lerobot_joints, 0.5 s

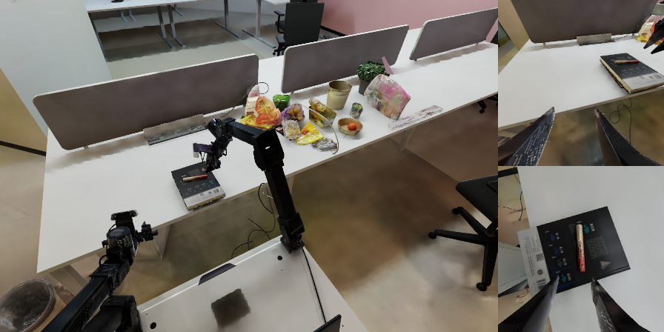R joints 11 120 106 -60 -27 -57, 447 -140 120, 15 49 -86, 95 -32 -2, 46. L joints -30 39 13 6 -15 -3, 268 202 135, 90 -23 -38, -25 -97 -1, 60. Camera -381 94 906, 65 -35 -68, -47 -88 0
{"right_j1.pos": 11.2, "right_j2.pos": 120.0, "right_j3.pos": 106.0, "right_j4.pos": -59.9, "right_j5.pos": -26.6, "right_j6.pos": -56.9, "right_grip.pos": 52, "left_j1.pos": -29.5, "left_j2.pos": 38.8, "left_j3.pos": 12.5, "left_j4.pos": 5.5, "left_j5.pos": -15.0, "left_j6.pos": -3.3, "left_grip.pos": 68}

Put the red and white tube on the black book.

{"right_j1.pos": 0.8, "right_j2.pos": 92.6, "right_j3.pos": 72.4, "right_j4.pos": -39.6, "right_j5.pos": -27.6, "right_j6.pos": -39.3, "right_grip.pos": 68, "left_j1.pos": -29.5, "left_j2.pos": 39.2, "left_j3.pos": 12.6, "left_j4.pos": 5.5, "left_j5.pos": -13.9, "left_j6.pos": -3.8, "left_grip.pos": 68}
